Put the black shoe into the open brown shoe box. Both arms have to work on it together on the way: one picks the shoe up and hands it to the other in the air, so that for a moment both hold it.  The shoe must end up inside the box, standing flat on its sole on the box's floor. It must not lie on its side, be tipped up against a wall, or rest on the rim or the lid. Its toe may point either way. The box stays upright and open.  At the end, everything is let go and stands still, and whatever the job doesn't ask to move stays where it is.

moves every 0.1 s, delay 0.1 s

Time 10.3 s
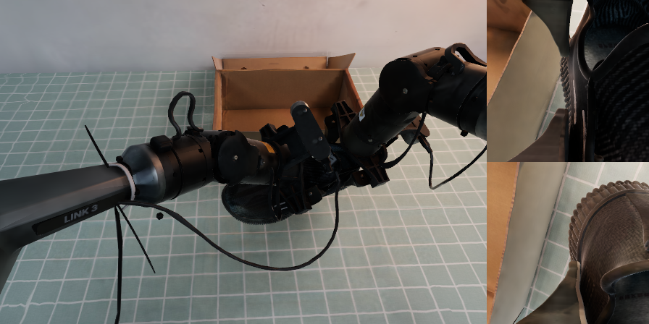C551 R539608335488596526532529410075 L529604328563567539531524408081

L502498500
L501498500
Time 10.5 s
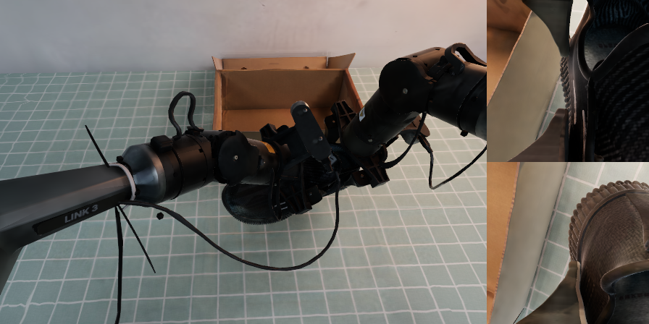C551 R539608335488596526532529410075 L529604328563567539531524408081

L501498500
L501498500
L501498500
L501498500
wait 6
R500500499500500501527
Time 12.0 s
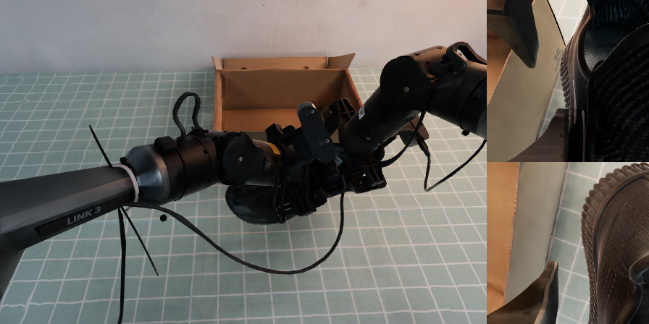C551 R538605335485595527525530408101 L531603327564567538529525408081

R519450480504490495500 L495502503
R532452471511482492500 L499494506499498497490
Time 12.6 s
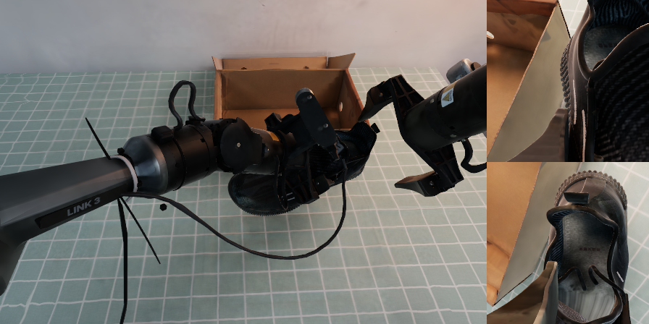C551 R550586322482589542543546422101 L533598331567562540532524408081

R542502466524473478500 L506464556498499485490
R540508467524475476500 L500472566498499486490
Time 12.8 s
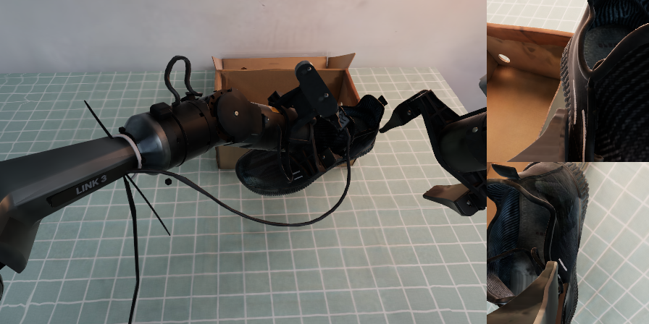C551 R556585316482584551554552434101 L535591339572556540535521409081

R538511468524476474500 L496478569498500487490
R532515471522479473500 L493483568498501488490
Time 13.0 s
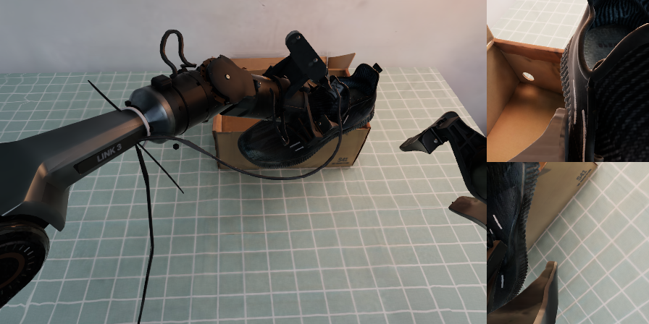C551 R564587309483576563568555452101 L534585354576550542538518409081

R527518474521481473500 L492485567498502489490
R521517481516485476500 L490489557498502491490
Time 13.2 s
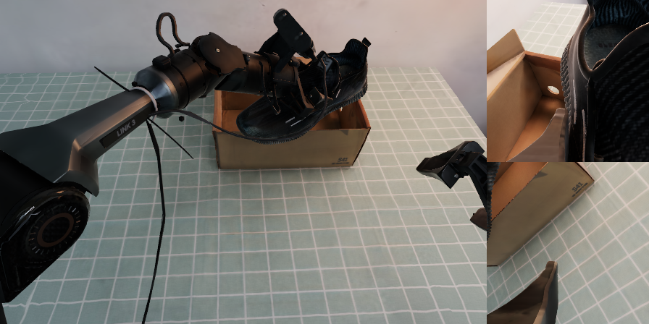C551 R568589304484569571577553465101 L532584367578545543540516410081

R518514486513488478500 L488493547498502492490
R512509493507492483500 L489496531497502494490
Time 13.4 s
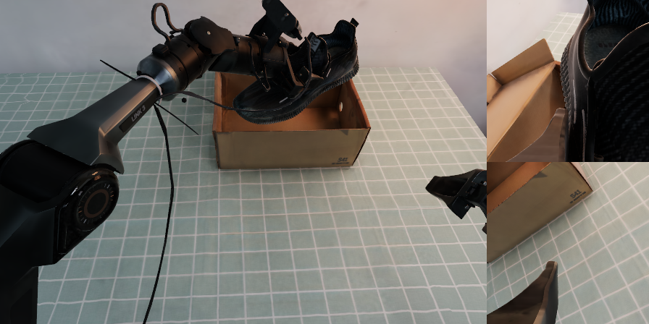C551 R571591302486564576583550474101 L529583377580542543541515410081

R509506497503494487500 L490498520497502495490
R507505500501495490500 L495498508497502497490
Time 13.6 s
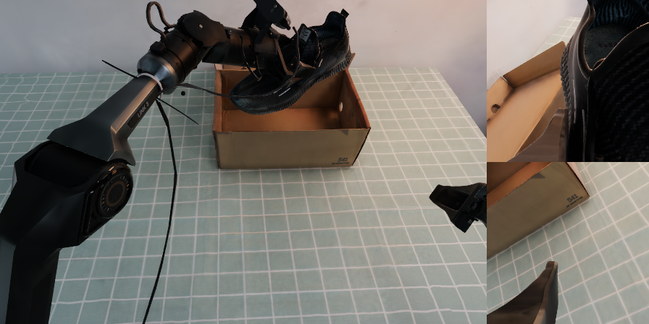C551 R572591301487562577584548476101 L528583382581540543541514410081

R505505500501495491500 L499497501498502498490
R503505500500496492500 L502496497
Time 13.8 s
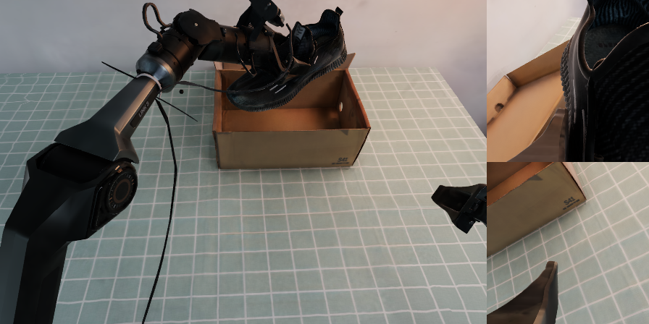C551 R573591301487562578585546477101 L526583384581540542541513410081

R502505499500496493500 L502496496
R503503500500497494500 L502496496
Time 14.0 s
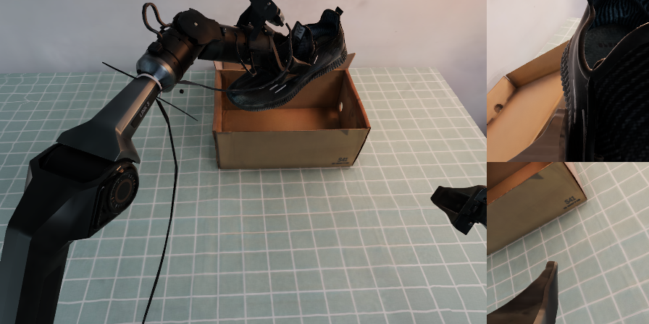C551 R572592301487562577587544479101 L526583384582540542540512409081

R503503500500498496500 L501497496
R502501500 L501497496
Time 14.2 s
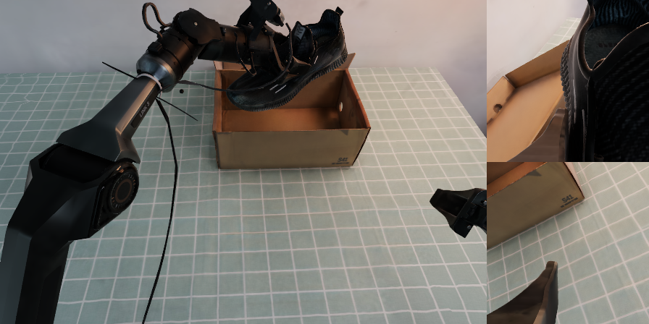C551 R573592301489562577589541480101 L527583383582540541540512409081

L501497497
L501497498
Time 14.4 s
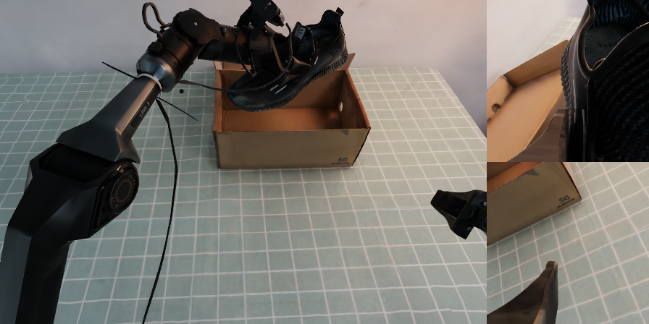C551 R574593301489562577589540480101 L527583383582540541540511409081

L500497498
L500497499
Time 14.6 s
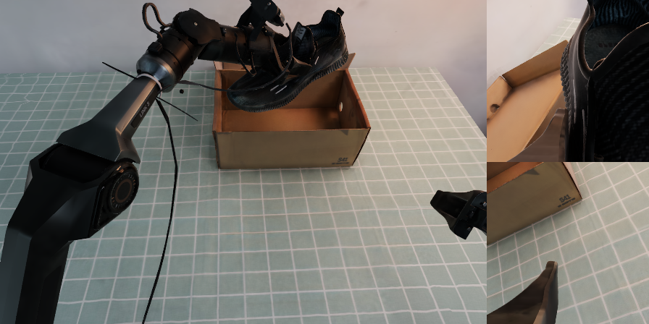C551 R573593301488562577589541480101 L527583383582540541540511409081

L500497499
L500498500
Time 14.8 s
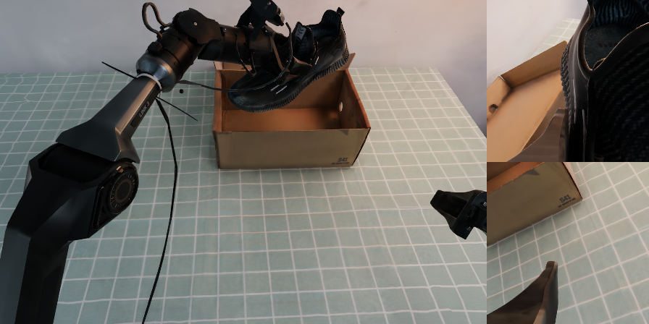C551 R573593301488562577589541480101 L527583383582540540540511409081

hold
hold
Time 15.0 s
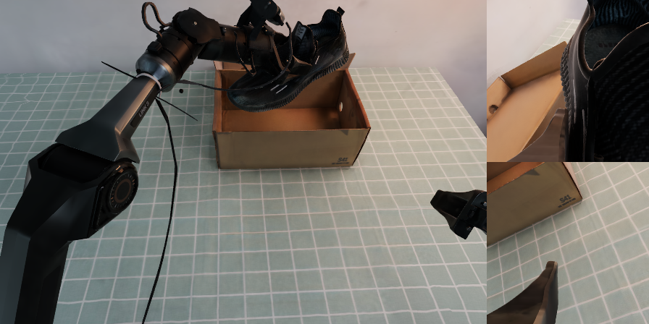C551 R573593301488562577589541480101 L527583383582540540539511409081

hold
L500507501498502497490
L500514502497505495490
L499528504495506494490
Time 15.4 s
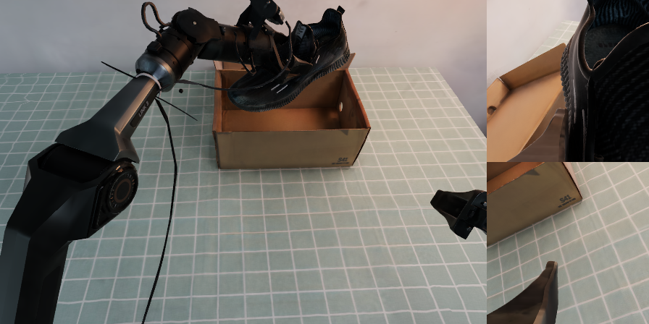C551 R573593301488562577589541480101 L527582382584537538538508408081

L499543507494507496490
L498553509494504500490
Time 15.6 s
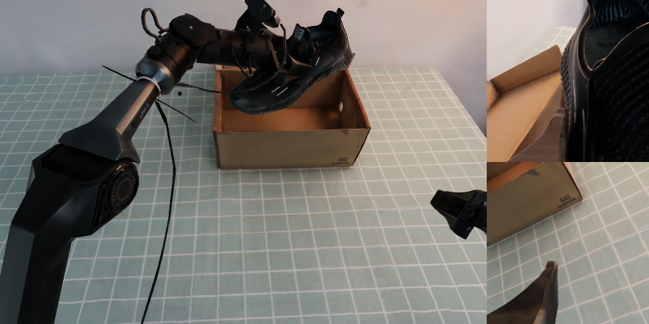C551 R573593301488562577589541480101 L527585383586536536536505407081

L499557508494503504490
L499556508495501507490
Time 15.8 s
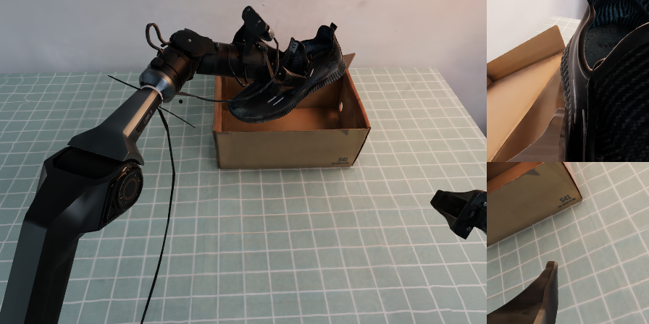C551 R573593301488562577589541480101 L526596385587537533535501406081

L501555506495500509490
L500551504495499510490
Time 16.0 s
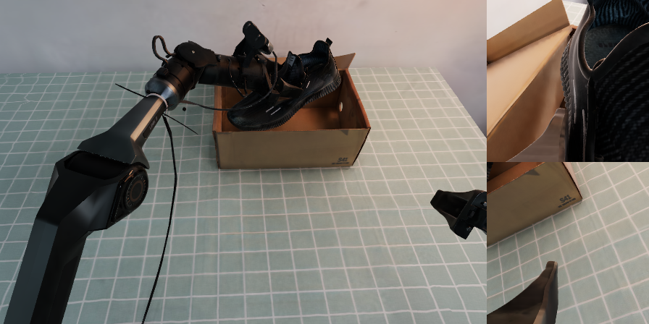C551 R573593301488562577589541480101 L525604386585541532535500406081

L501547503495498510490
L502540502497498509490
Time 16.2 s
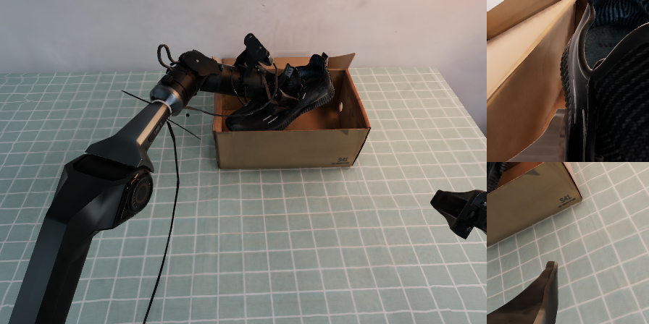C551 R573593301488562577589541480101 L525609386583545531535499406081

L502535502498498508490
L502529502499498507490
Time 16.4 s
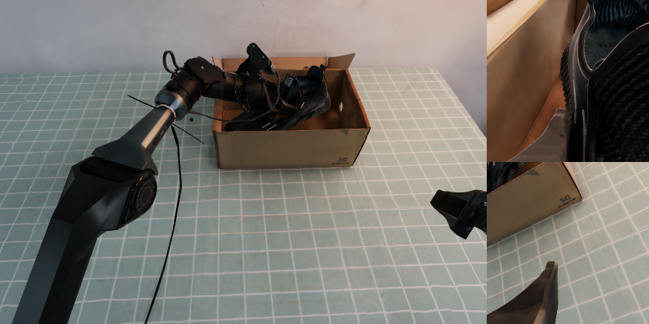C551 R573593301488562577589541480101 L525616386581550530536499407081

L501526503499498507490
L501523502499498506490
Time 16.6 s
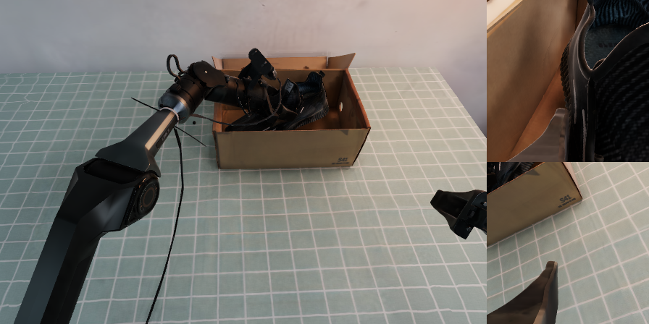C551 R573593301488562577589541480101 L525618386579552531537499407081

L501521502499498505490
L501518502500498504490
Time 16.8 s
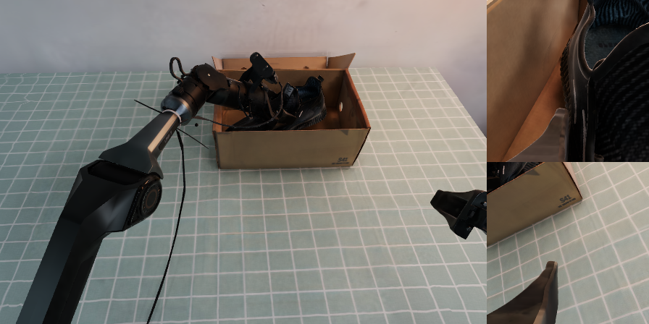C551 R573593301488562577589541480101 L525621387577555531538499407081

L501517502500498504490
L501515501500499503490
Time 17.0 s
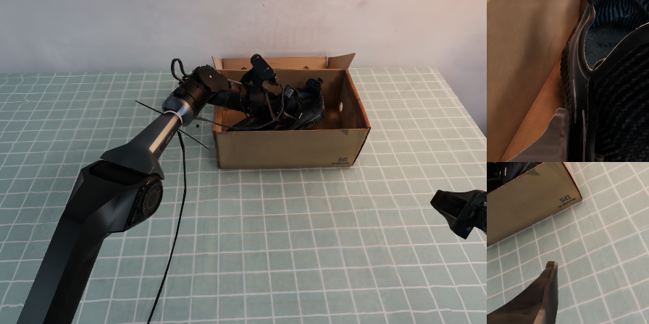C551 R573593301488562577589541480101 L525622387577556532538500408081

L501513501
L502512500
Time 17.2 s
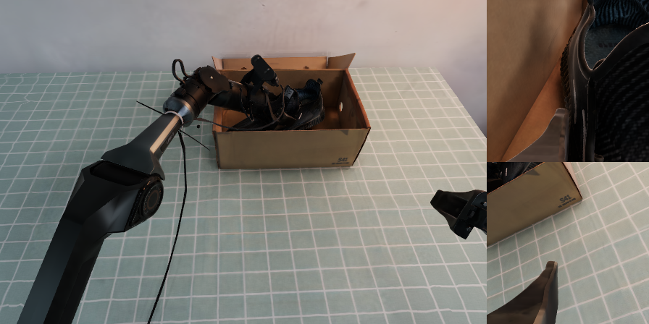C551 R573593301488562577589541480101 L525623387576556532538500408081

L502511500
L502509500
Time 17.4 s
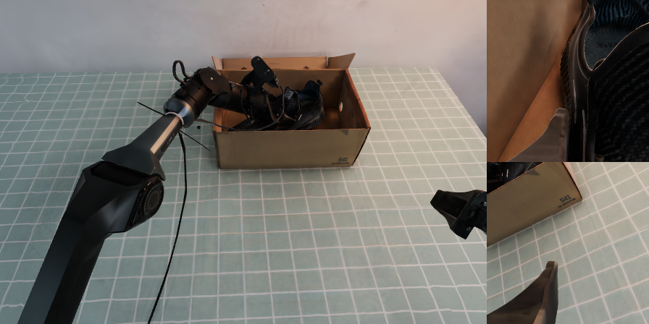C551 R573593301488562577589541480101 L525623387576557532539499408081

L502508500
L501507501
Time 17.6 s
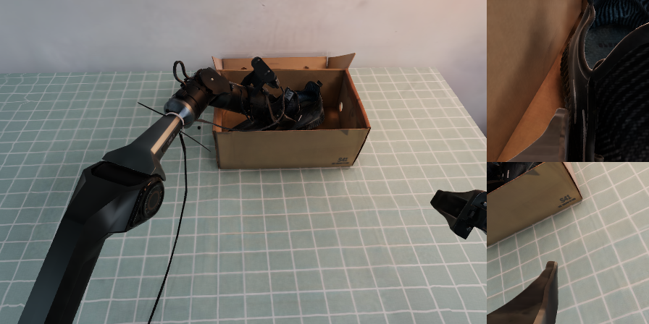C551 R573593301488562577589541480101 L525624387576557531538500408081

L501504501
hold
